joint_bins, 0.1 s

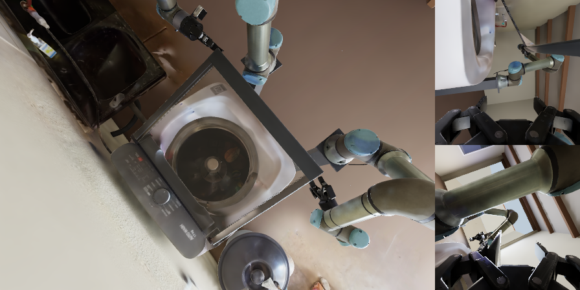R joints 29 -81 105 -17 -69 -68, 280 -337 954, -14 98 12, 42 -5 91, 88. L joints 115 -58 126 -65 -142 -80, 213 319 666, -21 -98 5, -11 7 99, 88. Camera 607 87 1806, -11 -14 -98, -79 61 0

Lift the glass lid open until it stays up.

129 128 126 130 129 130 255 128 128 128 128 128 128 255
